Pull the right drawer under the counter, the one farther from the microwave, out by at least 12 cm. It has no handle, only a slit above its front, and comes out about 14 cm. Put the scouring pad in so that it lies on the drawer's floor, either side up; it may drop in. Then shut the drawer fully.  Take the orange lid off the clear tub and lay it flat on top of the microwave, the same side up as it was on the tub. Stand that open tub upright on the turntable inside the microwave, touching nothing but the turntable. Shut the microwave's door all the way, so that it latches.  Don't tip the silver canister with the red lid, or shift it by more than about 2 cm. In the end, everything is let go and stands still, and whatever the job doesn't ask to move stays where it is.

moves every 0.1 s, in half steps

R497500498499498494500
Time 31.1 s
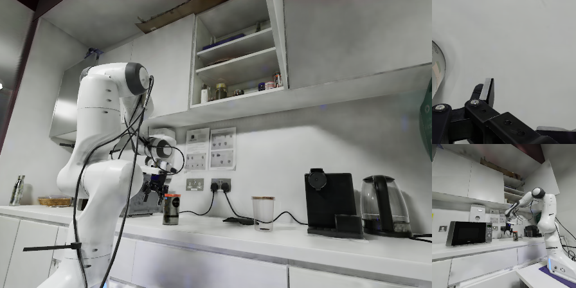C485 R425513517482598501413483546088e415409404

R491500496498496489500
R480500490494492471500
R469500485492490457500
R452498477490486436500
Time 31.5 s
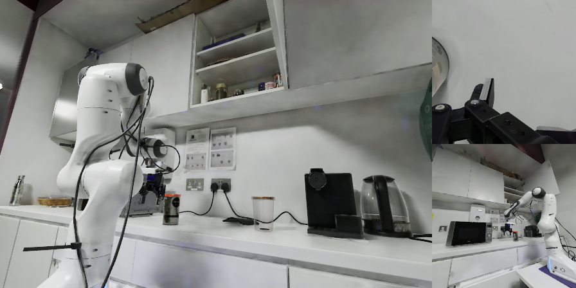C485 R422514515495600497409497542088e414409404

R440492473490482423500
R434488464488480412500
R435486457486478408500
R440490446487476406500
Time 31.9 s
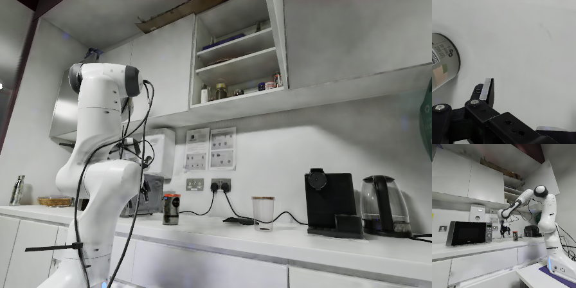C485 R412515509539592493413539529088e409409405

R445498440486474408500
R455514420486470411500
R460526406485468415500
R481544401488466425500
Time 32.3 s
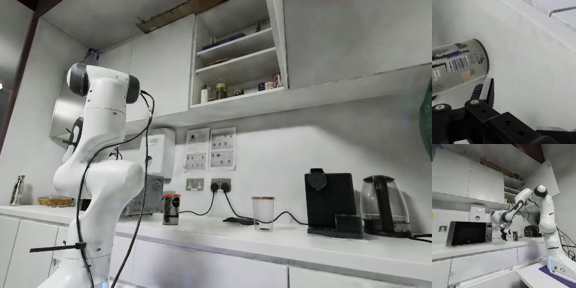C485 R403517495576565497436576512088e406410411

R498560402490466433500
R528582411493466442500
R547600423495466449500
R568616441498466459500
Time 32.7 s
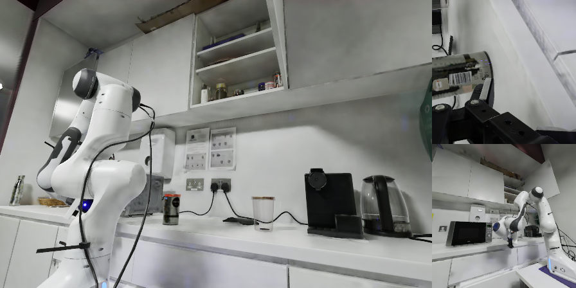C485 R405528483590543508456590500088e404412419

R579628454499468464500
R582624469500472473500
R580618479499474477500
R568596492500480483500
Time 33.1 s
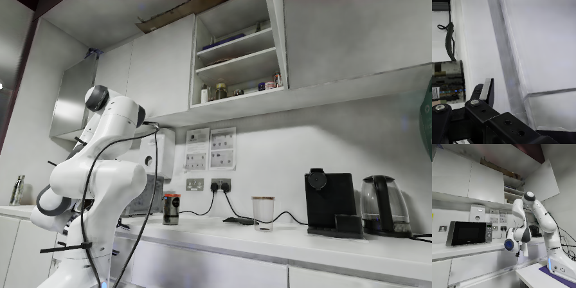C485 R418548476593529524471596493088e404420439

R554576500501484486500
R535548506503488490500
R522526511503490492500
R512508511505494494500
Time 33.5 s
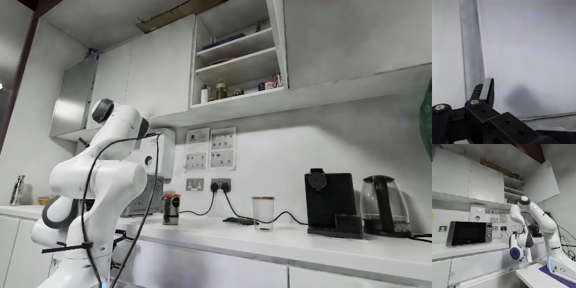C485 R424557475592527528475596491088e405427450

R503496512504494495500
R502492511504496495500
R499490512504496495500
R500490510504496495500
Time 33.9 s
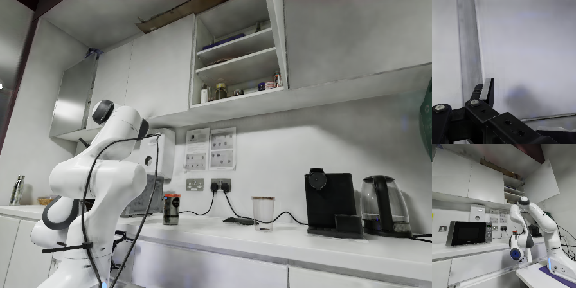C485 R425557475592526528475596491088e405428450

R502490511504496495500
R500492510
R500496507
R499498504
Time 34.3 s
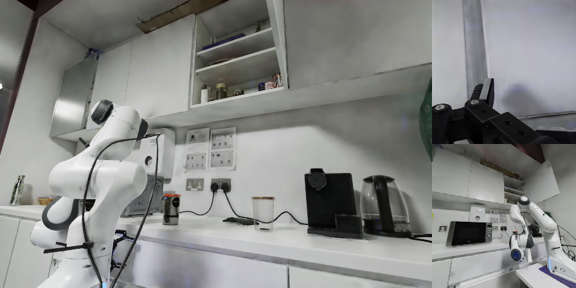C485 R425556476592524530477597492088e404428450

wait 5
R502500501
R504500505
R509498512
R511496518
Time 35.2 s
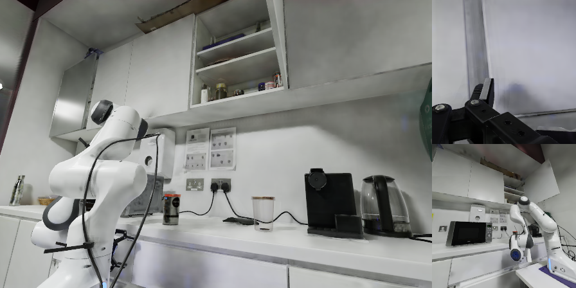C485 R425556477592524531478597493088e404428450

R513498522
R515498523
R515500521
R513500517
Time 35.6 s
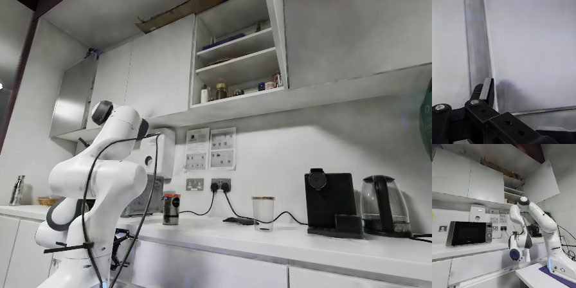C485 R427556480592523531478597494088e405428451

R511502513
R507502510
R506504509
R507506508
